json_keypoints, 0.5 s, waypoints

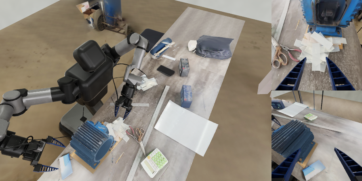R 238 -522 241, 71 38 -59, 48 -88 1, 102. L 298 -99 79, 8 -71 -70, -99 -11 1, 57. Camera 704 -545 1104, -33 53 -78, 85 53 0
{"right": {"points": [152.1, -567.0, 311.3, 208.4, -467.9, 239.7, 266.9, -575.1, 241.4]}, "left": {"points": [288.9, -13.3, 162.7, 260.0, -103.0, 79.1, 336.0, -94.5, 78.7]}}

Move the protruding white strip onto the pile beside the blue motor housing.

{"left": {"points": [287.3, 7.8, 189.4, 257.8, -83.2, 106.7, 337.1, -74.2, 107.0]}}
